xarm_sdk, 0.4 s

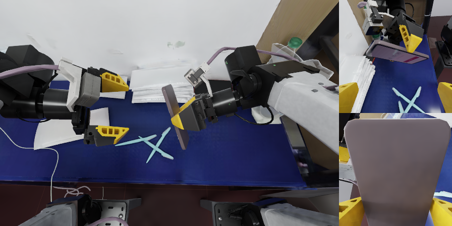R 238 -20 187, -11 91 -39, 66 -22 -71, 74. L 224 105 249, 15 -93 -35, -99 -13 -8, 94. Camera 63 0 544, 45 1 -89, 2 -100 -1
right.set_servo_cartesian([238.2, -20.4, 187.3, -118.7, -35.5, 24.8])
right.set_gripper_position(667)
left.set_servo_cartesian([224.2, 104.8, 248.6, -167.6, -69.1, -94.3])
left.set_gripper_position(850)

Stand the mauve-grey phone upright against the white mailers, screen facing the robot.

right.set_servo_cartesian([239.3, -20.3, 196.9, -182.0, -67.5, 98.2])
right.set_gripper_position(294)
left.set_servo_cartesian([226.6, 53.2, 234.2, -171.9, -69.3, -89.7])
